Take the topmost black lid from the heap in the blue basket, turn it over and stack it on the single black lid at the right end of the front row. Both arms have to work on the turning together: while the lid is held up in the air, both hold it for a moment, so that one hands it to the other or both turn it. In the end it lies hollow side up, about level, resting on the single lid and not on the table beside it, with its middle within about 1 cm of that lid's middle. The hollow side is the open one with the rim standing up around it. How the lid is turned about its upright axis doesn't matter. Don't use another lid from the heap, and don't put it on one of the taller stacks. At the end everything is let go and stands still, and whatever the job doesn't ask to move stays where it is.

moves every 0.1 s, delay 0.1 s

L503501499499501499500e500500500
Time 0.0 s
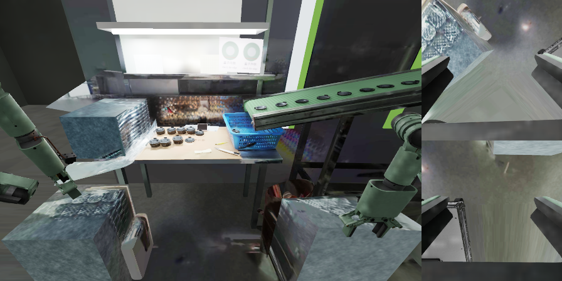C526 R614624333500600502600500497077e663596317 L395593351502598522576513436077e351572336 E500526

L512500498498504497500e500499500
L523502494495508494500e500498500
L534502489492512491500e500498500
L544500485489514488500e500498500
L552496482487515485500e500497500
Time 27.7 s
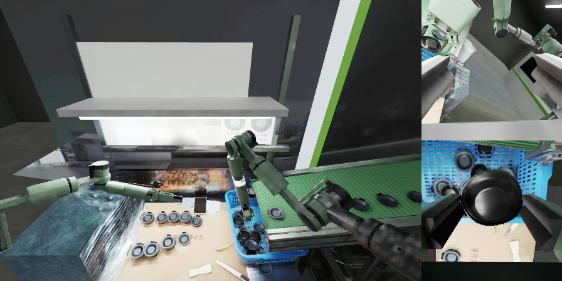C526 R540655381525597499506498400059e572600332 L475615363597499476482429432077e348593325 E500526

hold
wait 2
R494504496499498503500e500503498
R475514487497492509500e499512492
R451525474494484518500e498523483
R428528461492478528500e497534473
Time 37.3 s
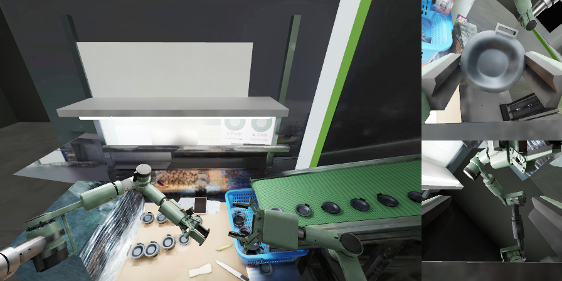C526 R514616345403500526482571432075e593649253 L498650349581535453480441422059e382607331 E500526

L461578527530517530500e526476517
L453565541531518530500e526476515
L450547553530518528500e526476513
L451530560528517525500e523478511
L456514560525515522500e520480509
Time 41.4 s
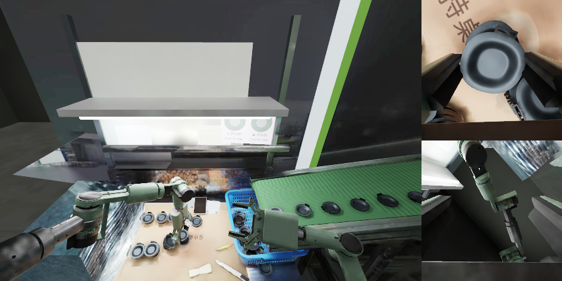C526 R514616345403500526482571431075e593649253 L466706390501600500459500409059e414595338 E500526

L499502499
hold
hold
hold
hold
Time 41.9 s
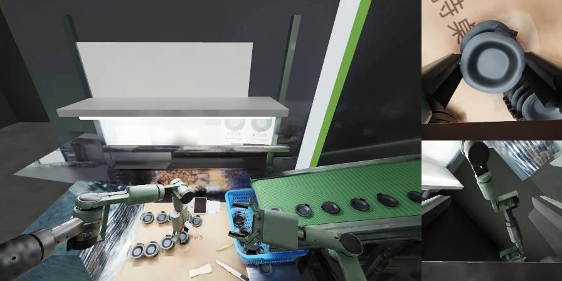C526 R514616345403500526482571431075e593649253 L465708389501600500459500409059e414596338 E500526

L502501500
L504502500
L505503499
L504503499
L504502499
L503502499
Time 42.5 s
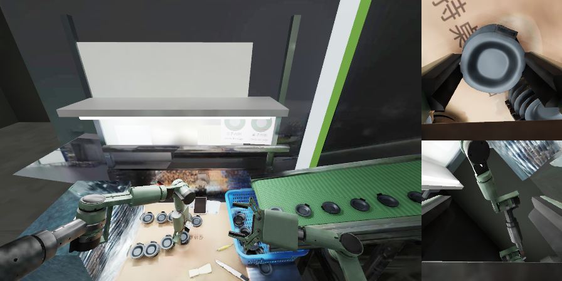C526 R514616345403500526482571431075e593649253 L467709389500600500459500409059e417596337 E500526

L503502499
L502501500
hold
hold
L500500500499500500517
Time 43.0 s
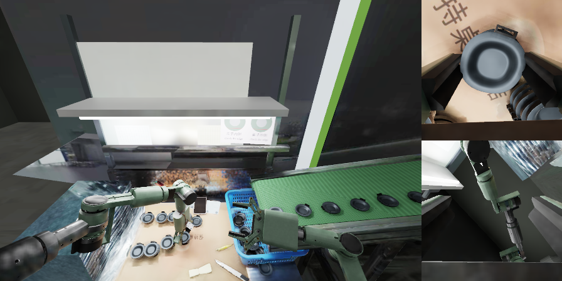C526 R514616345403500526482571431075e593649253 L468709389500600500459500409059e419596336 E500526

L500500500499500500517
L501499500500500500514
L500499500500500500505
hold
hold
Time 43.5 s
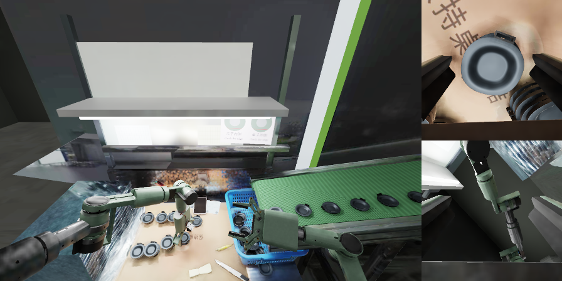C526 R514616345403500526482571431075e593649253 L468710389500600499458500409074e420596336 E500526

hold
L500494500
L500488500
L500491501
L499497501
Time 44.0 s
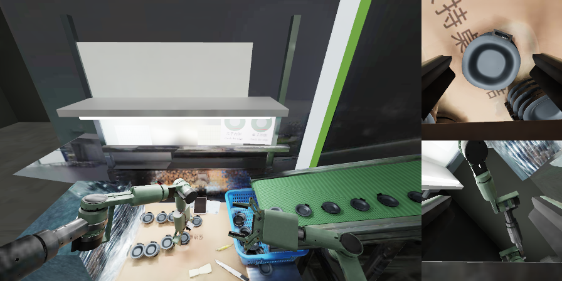C526 R514616345403500526482571431075e593649253 L468707389500600499458499409074e418595337 E500526

hold
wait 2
L499488501e492494505
L494464504e476481513
L489445506e464471518
L488452506e469475514
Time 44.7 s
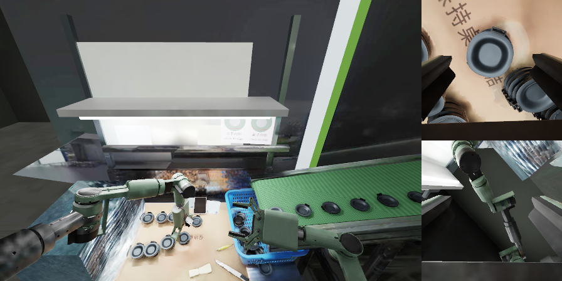C526 R514616345403500526482571431075e593649253 L466698389500600499458499409074e413591340 E500526

L494478503e484488506
L497495502
hold
hold
hold
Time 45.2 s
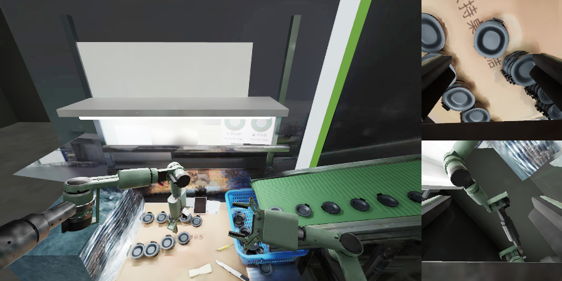C526 R514616345403500526482571431075e593649253 L464688391500600500458500409074e406585343 E500526

hold
hold
hold
hold
hold
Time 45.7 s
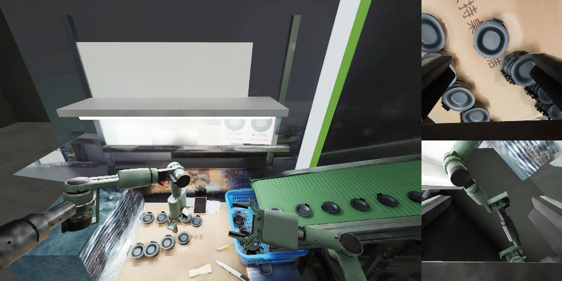C526 R514616345403500526482571431075e593649253 L464688391500600500458500409074e406585343 E500526

hold
hold
hold
hold
hold
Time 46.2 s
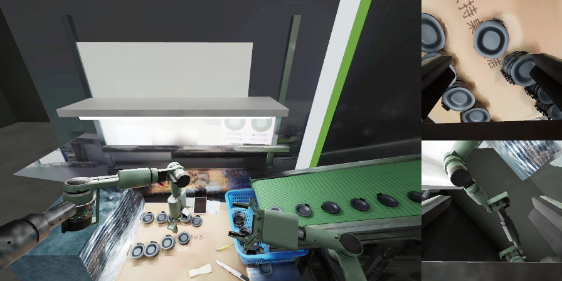C526 R514616345403500526482571431075e593649253 L464688391500600500458500409074e406585343 E500526

done
